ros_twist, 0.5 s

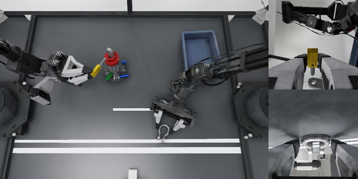R -68 -116 11, -67 27 -69, -40 -92 3, 44. L 82 123 176, -20 -95 24, -12 -22 -97, 15. Camera -130 -14 704, 29 1 -96, 0 -100 -1

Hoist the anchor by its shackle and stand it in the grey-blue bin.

right_twist: {linear: {x: -0.002, y: 0.002, z: 0.000}, angular: {x: 0.00, y: 0.00, z: 0.00}}
right_gripper: {position: 0.000}
left_twist: {linear: {x: 0.000, y: 0.000, z: 0.000}, angular: {x: 0.00, y: 0.00, z: 0.00}}
left_gripper: {position: 0.000}
